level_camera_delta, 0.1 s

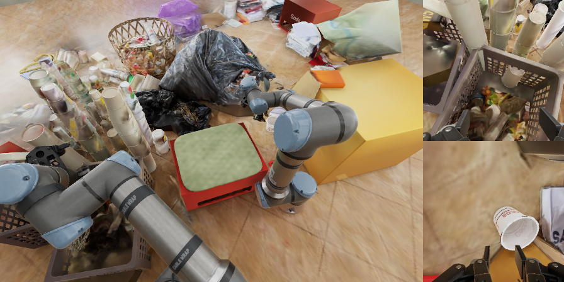R 315 869 803, 47 88 7, 54 -35 77, 36. L -449 605 276, -23 88 41, 86 -1 51, 88. Camera 1016, -1 81 59, 100 1 0

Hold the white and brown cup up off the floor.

R506525507530533504500
